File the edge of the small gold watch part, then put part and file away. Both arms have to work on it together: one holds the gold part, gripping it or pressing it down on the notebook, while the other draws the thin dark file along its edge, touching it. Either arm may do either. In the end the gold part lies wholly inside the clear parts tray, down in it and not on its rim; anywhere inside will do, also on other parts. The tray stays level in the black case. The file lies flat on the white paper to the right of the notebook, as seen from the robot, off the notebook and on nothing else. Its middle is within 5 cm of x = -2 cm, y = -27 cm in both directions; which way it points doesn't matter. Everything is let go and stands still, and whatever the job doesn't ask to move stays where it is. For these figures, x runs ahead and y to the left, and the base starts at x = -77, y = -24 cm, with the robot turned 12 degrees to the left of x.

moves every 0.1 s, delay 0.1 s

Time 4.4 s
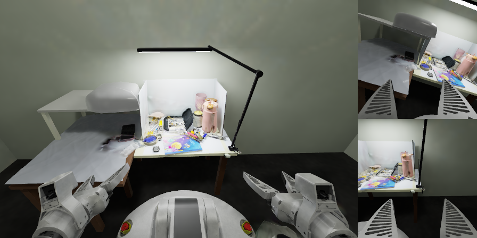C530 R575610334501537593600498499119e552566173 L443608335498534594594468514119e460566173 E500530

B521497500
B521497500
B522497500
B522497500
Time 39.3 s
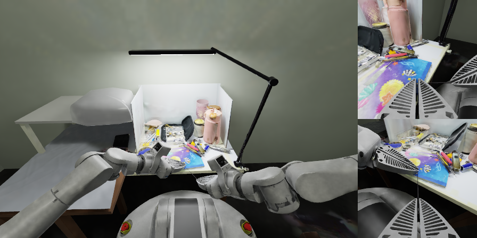C530 R521639354459571558582500558002e628541281 L504636374567556548558499419003e398580266 E500530

R500499502
hold
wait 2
R500500500499500499499
R500500500498500499499
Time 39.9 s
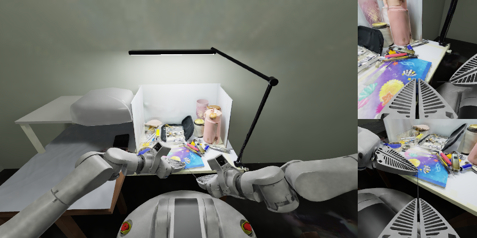C530 R521639355460571558582500557002e628540281 L504636374567556548558499419003e398580266 E500530

R498499500498500499499
R498500499498500499499
R498500498
R498500498498500498499
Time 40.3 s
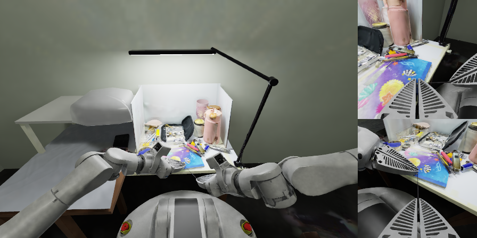C530 R520638355461573556582500557002e627540283 L504636374567556548558499419003e398580266 E500530

R498500498e497496509
R498500498
R500502498
R500502497
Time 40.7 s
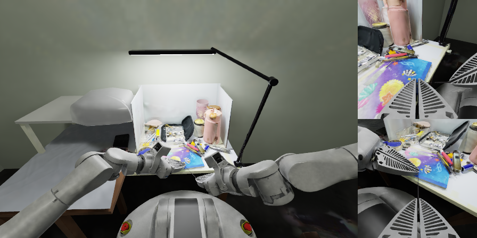C530 R520638355462574556582499557002e626539285 L504636374567556548558499419003e398580266 E500530

R500502497
R500502497
R500502498
R500501498
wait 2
